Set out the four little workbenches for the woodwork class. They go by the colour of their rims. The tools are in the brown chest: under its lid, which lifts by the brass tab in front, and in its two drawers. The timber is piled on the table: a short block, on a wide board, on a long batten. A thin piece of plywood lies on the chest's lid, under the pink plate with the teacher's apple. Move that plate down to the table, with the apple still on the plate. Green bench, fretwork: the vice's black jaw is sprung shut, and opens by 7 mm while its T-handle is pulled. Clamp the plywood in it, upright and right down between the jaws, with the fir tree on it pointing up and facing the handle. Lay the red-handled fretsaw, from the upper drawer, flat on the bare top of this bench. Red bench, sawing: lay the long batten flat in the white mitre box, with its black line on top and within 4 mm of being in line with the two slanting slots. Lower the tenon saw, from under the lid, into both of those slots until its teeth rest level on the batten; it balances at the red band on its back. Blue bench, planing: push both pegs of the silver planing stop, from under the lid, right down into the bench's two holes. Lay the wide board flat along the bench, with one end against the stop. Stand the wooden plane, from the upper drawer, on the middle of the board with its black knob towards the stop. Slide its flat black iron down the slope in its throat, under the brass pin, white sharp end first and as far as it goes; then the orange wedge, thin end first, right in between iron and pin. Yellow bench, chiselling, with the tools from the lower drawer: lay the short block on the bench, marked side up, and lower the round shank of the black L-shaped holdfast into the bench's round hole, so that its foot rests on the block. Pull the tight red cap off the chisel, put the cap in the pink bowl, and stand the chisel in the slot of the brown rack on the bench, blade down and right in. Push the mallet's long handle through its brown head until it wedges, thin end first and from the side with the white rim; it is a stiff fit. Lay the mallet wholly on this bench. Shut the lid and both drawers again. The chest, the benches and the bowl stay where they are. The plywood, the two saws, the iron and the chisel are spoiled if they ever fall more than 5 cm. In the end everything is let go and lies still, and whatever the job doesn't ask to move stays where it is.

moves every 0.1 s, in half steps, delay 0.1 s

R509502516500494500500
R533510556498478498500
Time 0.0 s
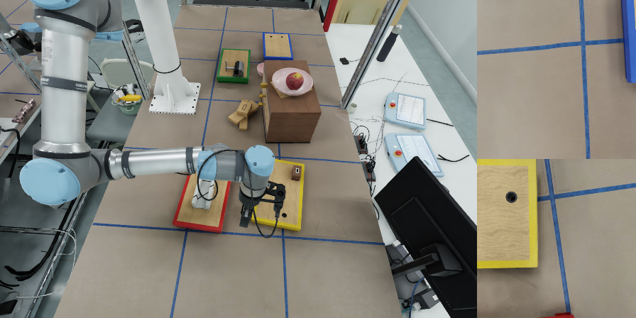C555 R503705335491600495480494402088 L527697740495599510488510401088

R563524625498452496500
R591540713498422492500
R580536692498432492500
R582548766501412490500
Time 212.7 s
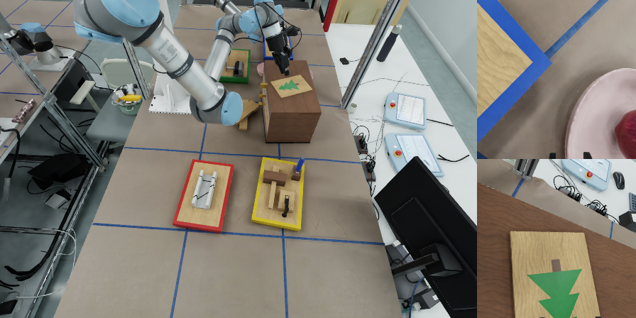C555 R551681500540586467520457412050 L572739607530589466561455435030

R518508505496500500500
R538514508490500501500
R563520515484502503500
R585524518476502505500
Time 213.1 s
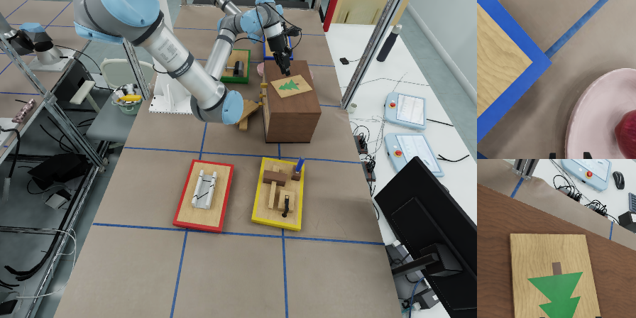C555 R553682501539585465520455413050 L572739607530589466561455435030

R601526519470502508500
R613526518466502508500
R619522514462504510500
R619516508462504510500
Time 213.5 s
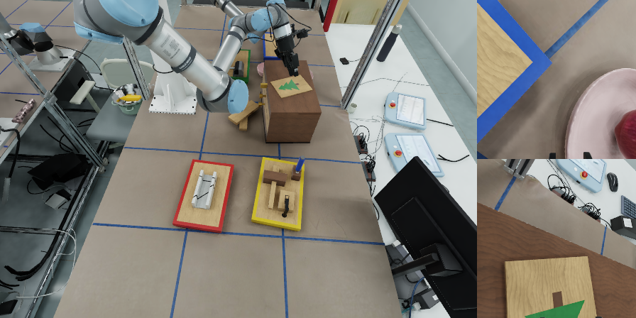C555 R565685503536582455521446418050 L572739607530589466561455435030

R614510500461504512500
R604502495463504512500
R590496489465504512500
R575492486469502512500
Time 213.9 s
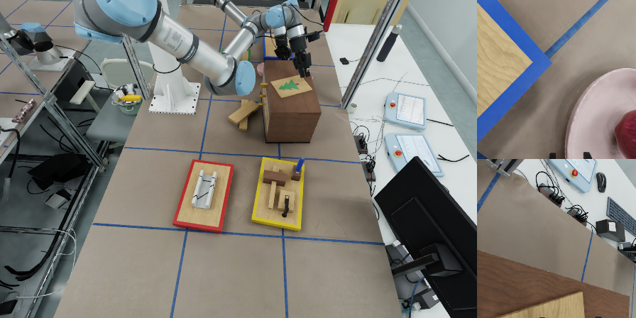C555 R579686503531575442522435427050 L572739607530589466561455435030

R559490485474502509500
R541492488482502507500
R526494493488502505500
R516496495494500502500
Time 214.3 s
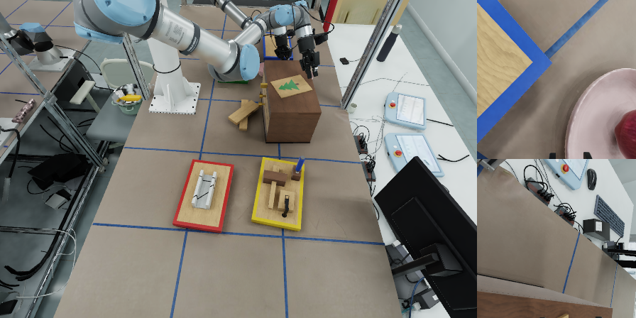C555 R586686502527569433524428435050 L572739607530589466561455435030

R508498498
R504498500
hold
hold
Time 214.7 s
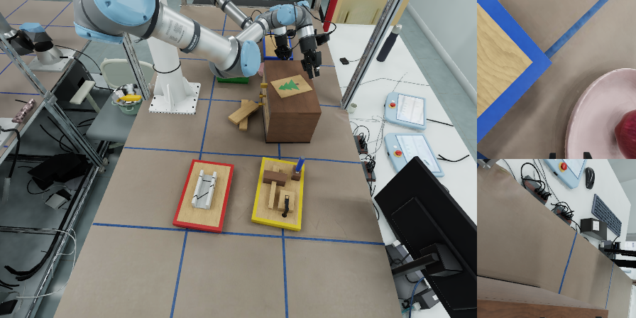C555 R588685501527568432525427436050 L572739607530589466561455435030

hold
R498512500
R496522498
R496528498
R494534496
R492534498
R492530498
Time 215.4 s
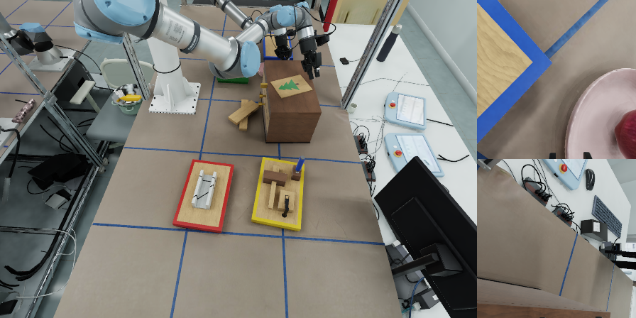C555 R588687501528568432525427436050 L572739607530589466561455435030

R490526499
R488522497
R484518495
R480514493
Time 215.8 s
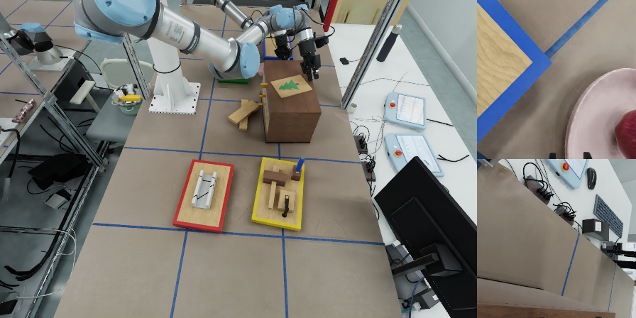C555 R587689501527568432525427436050 L572739607530589466561455435030

R476510493
R474510491
R472508491
R469508490
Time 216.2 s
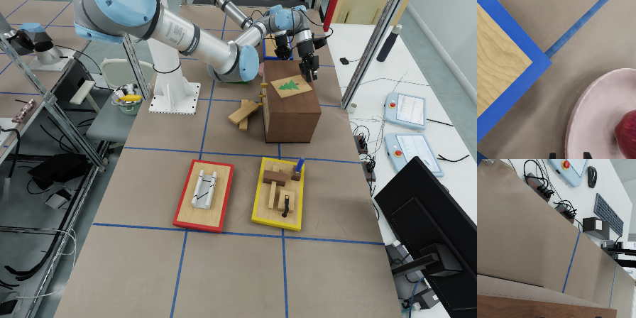C555 R586690500527568432525427436050 L572739607530589466561455435030

R469508490
R467510490
R467510490
R467512490
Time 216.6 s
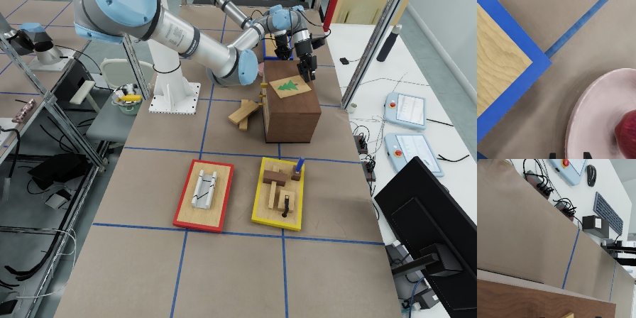C555 R583689499528568432525427436050 L572739607530589466561455435030

R467512490
R467512490
R467512490
R467512488
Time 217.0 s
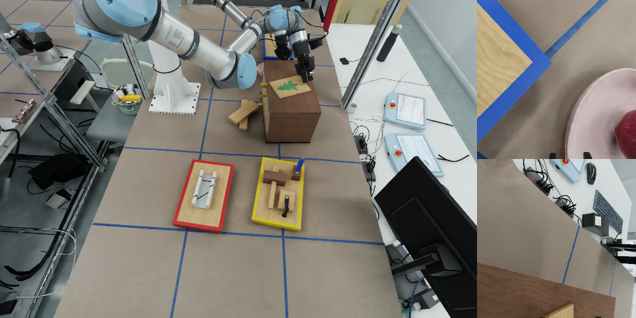C555 R580689498528568432525427436050 L572739607530589466561455435030

R465512488
R465512488
R465512488
R465512490
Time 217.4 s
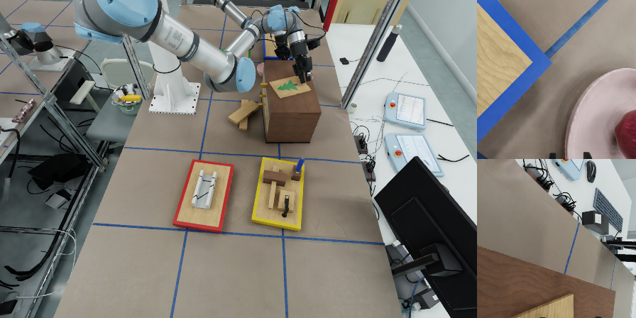C555 R577689497528568432524427436050 L572739607530589466561455435030

R467512490
R467512490
R472512491
R474512491
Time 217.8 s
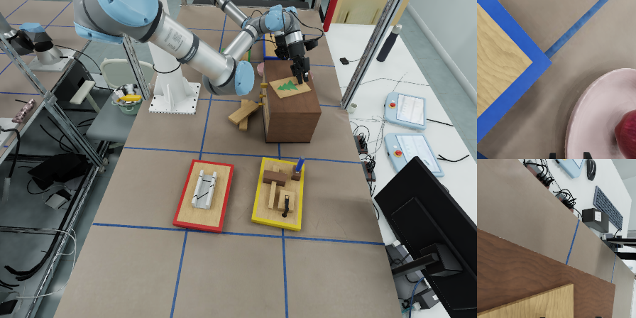C555 R574689496528568432524427436050 L572739607530589466561455435030

R474512491
R476512491
R476512491
R478512493
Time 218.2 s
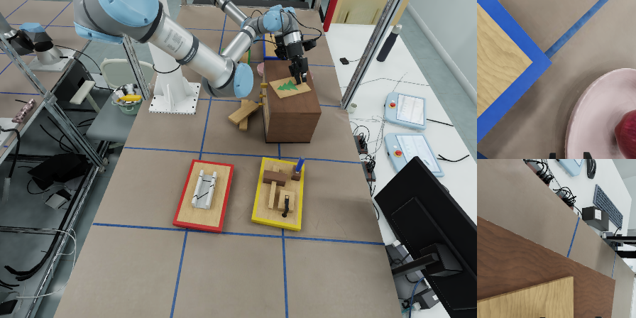C555 R572689495528568433524427436050 L572739607530589466561455435030

R478512493
R478512493
R482512495
R482512495
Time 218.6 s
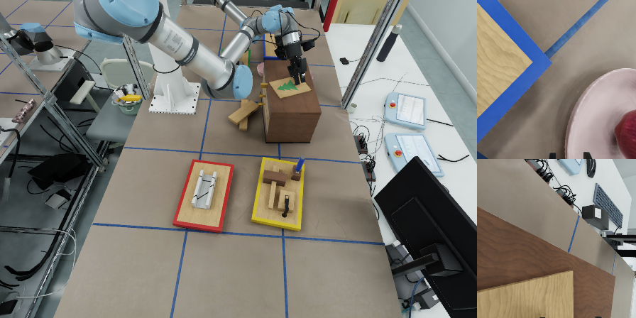C555 R571689494528568432524427436050 L572739607530589466561455435030

R484512495
R484512495
R484512495
R482512495
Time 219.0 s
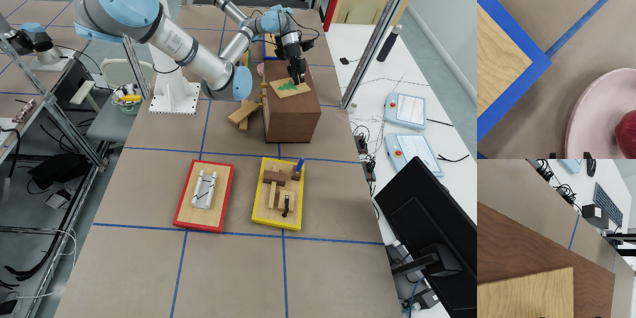C555 R570689494528568433524427436050 L572739607530589466561455435030

R482512495
R484512497
R484512497
R484512497
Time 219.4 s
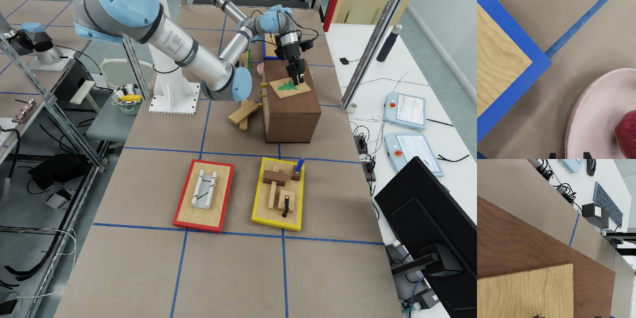C555 R569689493528568432524427436050 L572739607530589466561455435030

R484512497
R484512495
R484512495
R484512495
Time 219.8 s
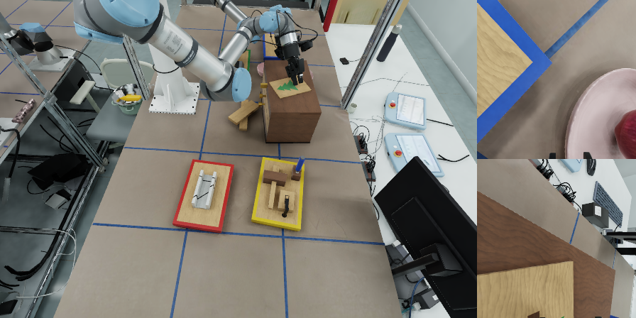C555 R568689493528568433524427436050 L572739607530589466561455435030

R486512497
R488512497
R488512499
R490510499
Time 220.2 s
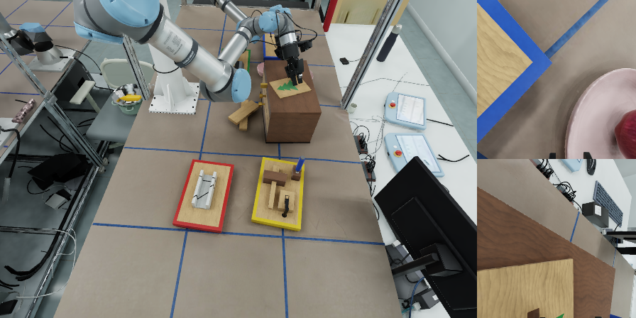C555 R567689493528568432524427436050 L572739607530589466561455435030

R490510499
R490510499
R492510498
R492510498
R492512498
R492512498
R492512498
R492510498
R492510498
R494502500
R496494500
R498484500
R498472502
R500464502
R502460502
R500470502
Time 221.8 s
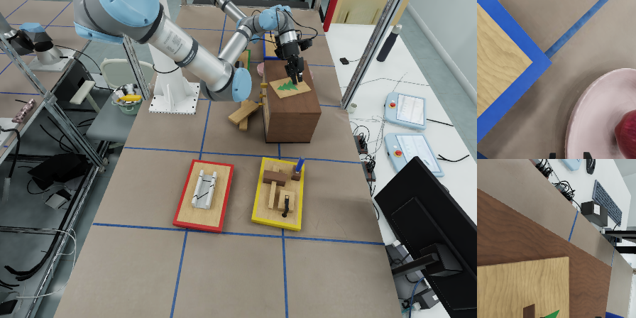C555 R567687493527568432525427437050 L572739607530589466561455435030

R500480500
R498490500
R498496500
hold
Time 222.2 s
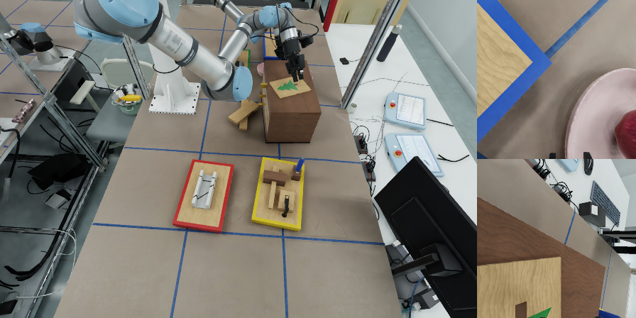C555 R567684493527568432525427437050 L572739607530589466561455435030

R508500506
R531504516
R561508527
R586514536
R596514537
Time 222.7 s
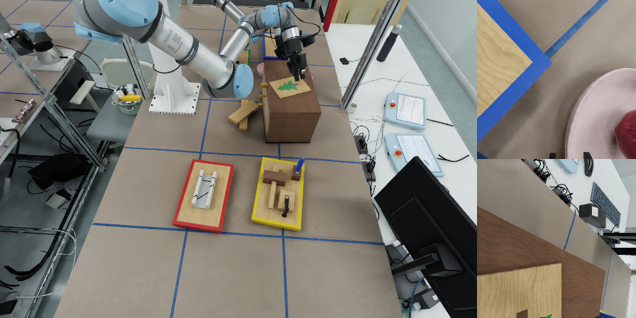C555 R570684495527568432525427436050 L572739607530589466561455435030

R584512532
R559508521
R537504512
R518502505
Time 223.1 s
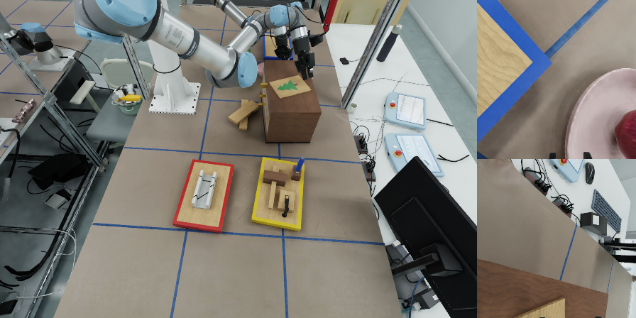C555 R580685499527568432525427436050 L572739607530589466561455435030

R510502501
R504502500
hold
hold
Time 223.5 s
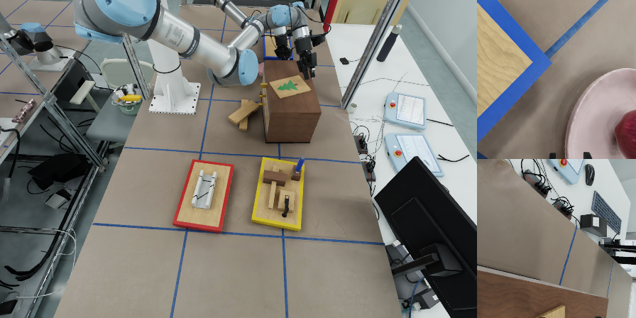C555 R582685499527568432525427436050 L572739607530589466561455435030

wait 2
R510504503
R520508507
R522518509
R522526509
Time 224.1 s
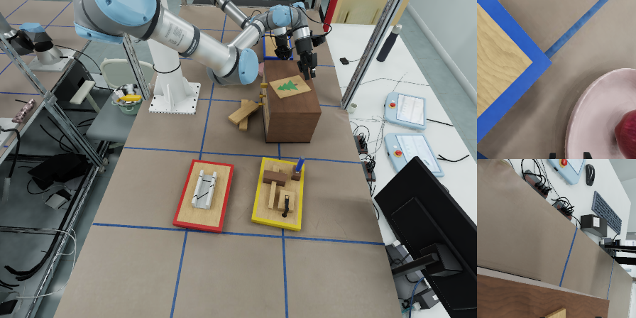C555 R583686499527568432525427436050 L572739607530589466561455435030

R516528507
R510526503
R504522502
R498518502
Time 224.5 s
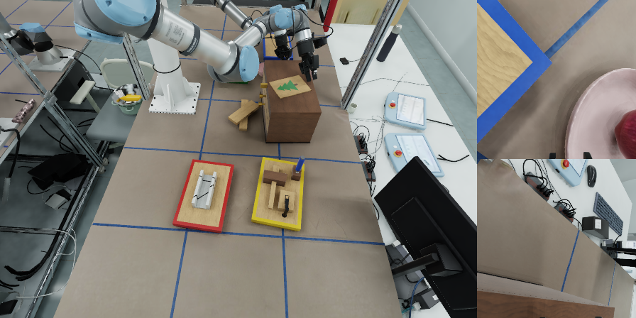C555 R585689500527568432525427436050 L572739607530589466561455435030

R492514500
R488512501
R482510497
R478510493
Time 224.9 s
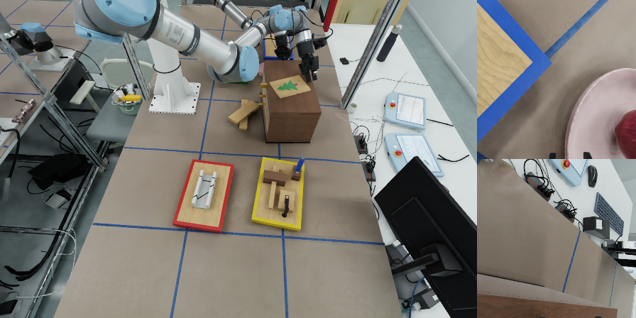C555 R585690500527568432525427436050 L572739607530589466561455435030

R474508491
R472506491
R469506490
R469506490
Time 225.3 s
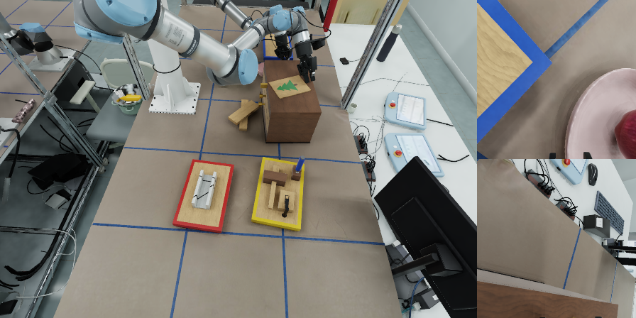C555 R583690499527568432525427436050 L572739607530589466561455435030

R469506490
R469506490
R469506490
R469506490
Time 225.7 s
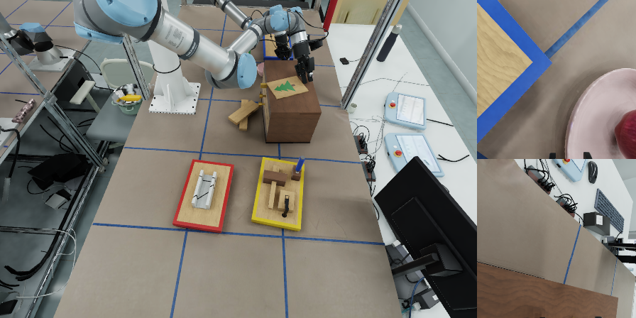C555 R580690498527568432525427436050 L572739607530589466561455435030

R469506490
R469506490
R469506490
R469506490
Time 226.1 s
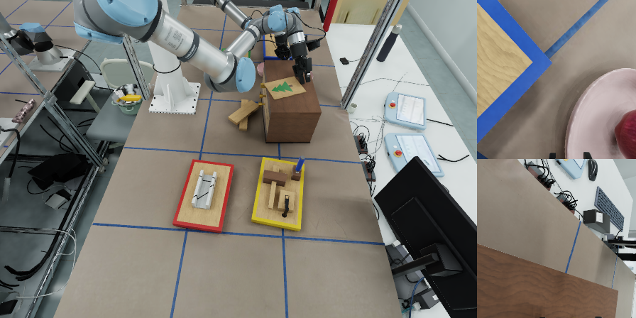C555 R577690496527568432525427436050 L572739607530589466561455435030

R469506490
R469506490
R476504493
R478504493
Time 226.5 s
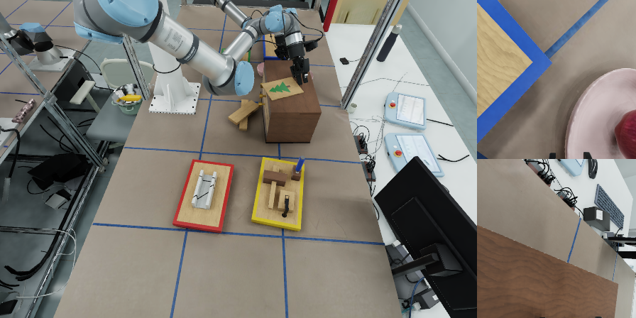C555 R574690495527568432525427436050 L572739607530589466561455435030

R478504493
R480506493
R480506493
R480506493
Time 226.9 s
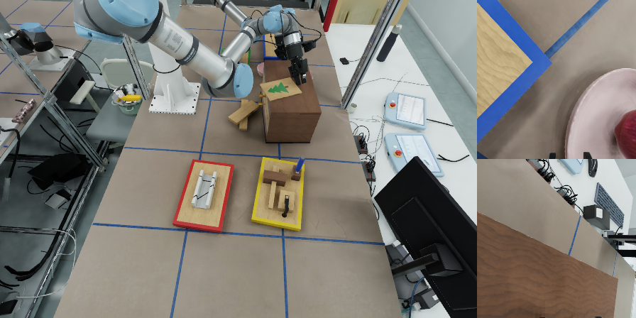C555 R572690494527568432525427436050 L572739607530589466561455435030

R482506495
R482504495
R486504497
R486504497
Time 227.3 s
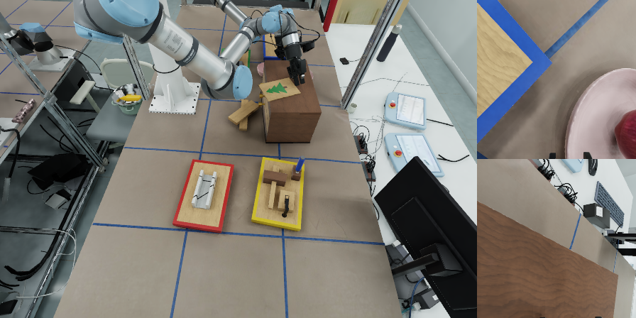C555 R570690494527568432525427436050 L572739607530589466561455435030

R488506497
R488506497
R488506497
R488506497
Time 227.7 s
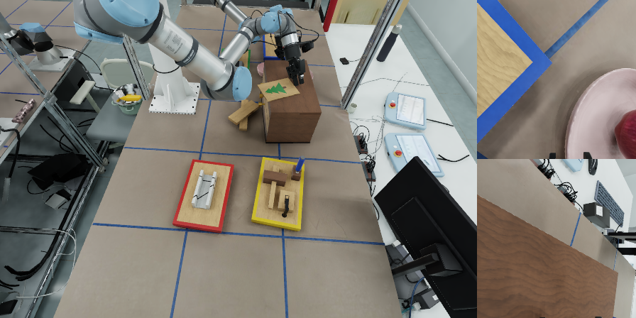C555 R569690493527568432525427436050 L572739607530589466561455435030

R488504497
R488504497
R488504497
R488504497
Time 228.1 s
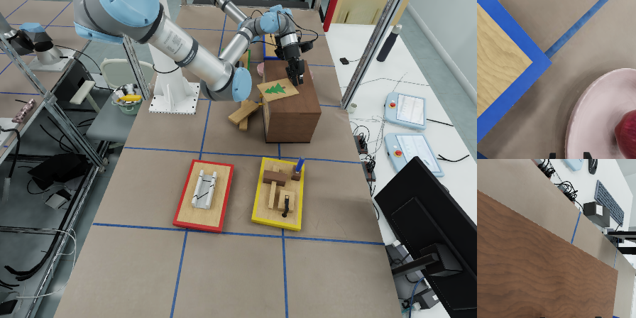C555 R568690493527568432525427436050 L572739607530589466561455435030

R488506497
R488506497
R488506497
R488506497
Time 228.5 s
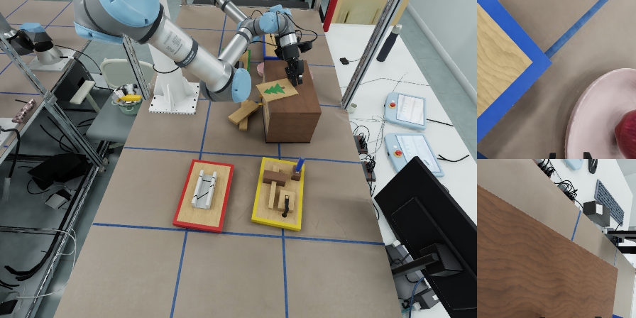C555 R567690493527568432525427436050 L572739607530589466561455435030

R490504499
R492504498
R494504500
R494504500
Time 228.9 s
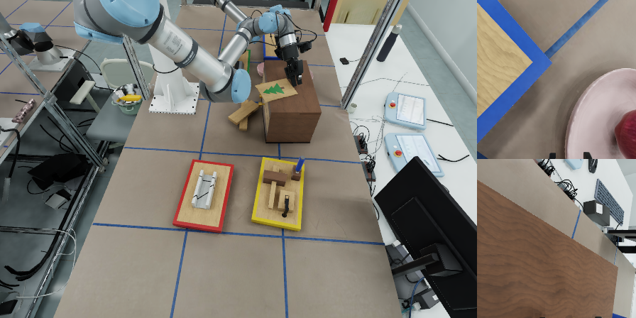C555 R567690492527568432525427436050 L572739607530589466561455435030

R494506500
R494504500
R496504500
R496504500
R498504498
R498504498
R498504498
R498504498
R498504500
R498504500
R498504500
R498504500
R500496500
R504488502
R504476502
R506466502
R508458502
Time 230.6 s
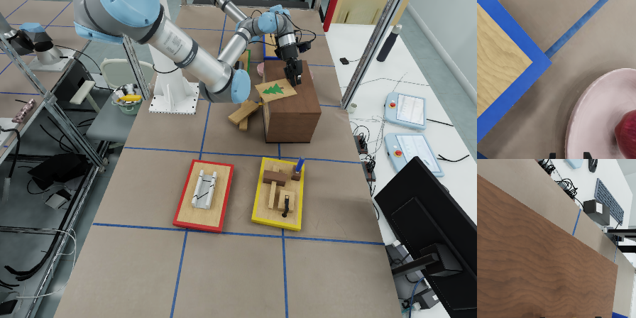C555 R566690492527568432525427437050 L572739607530589466561455435030

R510454501
R508462502
R506472502
R506480502
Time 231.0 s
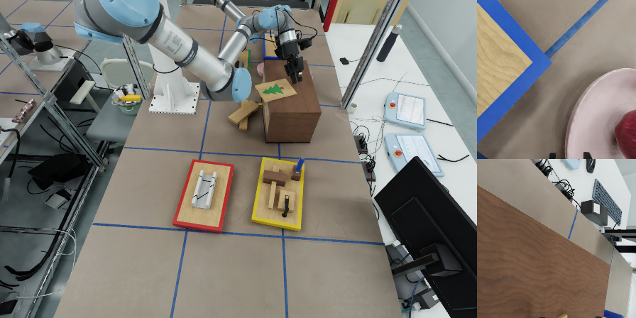C555 R566686493527568432525427437050 L572739607530589466561455435030

R506486500
R506488500
R506490500
R504494500
